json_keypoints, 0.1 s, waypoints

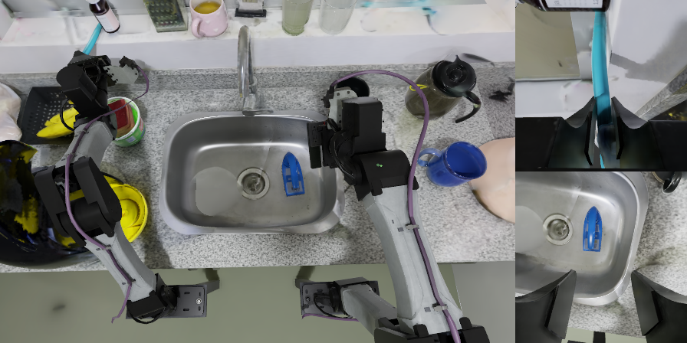R 341 -185 377, 63 10 -77, 17 -99 0, 66. L 633 450 368, 97 21 -10, -9 -8 -99, 17. Camera 78 -20 1001, 32 0 -95, -2 -100 -1
{"right": {"points": [265.4, -197.1, 470.1, 333.5, -142.4, 377.3, 347.8, -227.0, 377.5]}, "left": {"points": [515.9, 425.1, 380.3, 631.1, 448.5, 349.9, 634.3, 451.3, 386.4]}}

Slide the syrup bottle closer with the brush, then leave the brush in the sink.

{"right": {"points": [265.8, -197.9, 470.0, 333.9, -142.5, 377.6, 348.5, -227.6, 377.6]}, "left": {"points": [510.1, 404.9, 395.8, 626.0, 431.2, 376.1, 627.3, 432.7, 396.0]}}
